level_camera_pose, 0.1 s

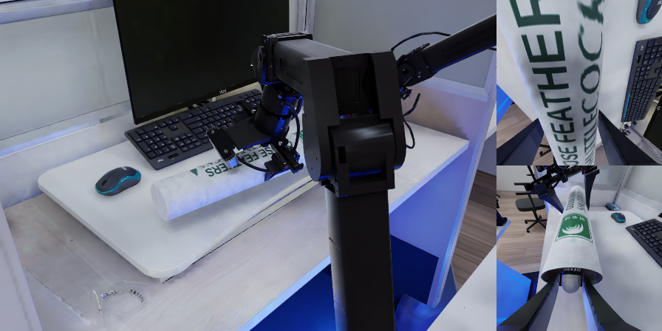R 172 419 843, -74 44 -50, -58 -5 81, 33. L 17 408 735, -21 92 32, -54 -38 75, 67. Camera 516, 0 49 87, 100 0 0
R543605461426544450442495581033 L504602434479592532446462575067

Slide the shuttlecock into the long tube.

R543606461426545451443496582032 L505602434480592532446462575026
